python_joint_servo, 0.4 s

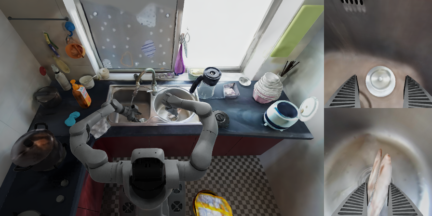R joints 42 -28 -120 -80 169 8 -63, 619 -190 66, 24 -22 -94, -62 -78 2, 48. L joints -14 49 84 -80 -36 23 -48, 575 99 52, 13 -56 -82, -97 -23 0, 104. Camera -195 -36 1329, 57 -3 -82, -2 -100 2
right.servo_j([0.726, -0.488, -2.102, -1.398, 2.957, 0.132, -1.104])
right.gripper.move(0.048)
left.servo_j([-0.242, 0.861, 1.459, -1.396, -0.629, 0.405, -0.837])
left.gripper.move(0.104)

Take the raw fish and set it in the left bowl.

right.servo_j([0.858, -0.623, -2.149, -1.514, 2.852, -0.187, -1.022])
right.gripper.move(0.044)
left.servo_j([-0.262, 0.977, 1.384, -1.498, -0.639, 0.441, -0.901])
left.gripper.move(0.094)
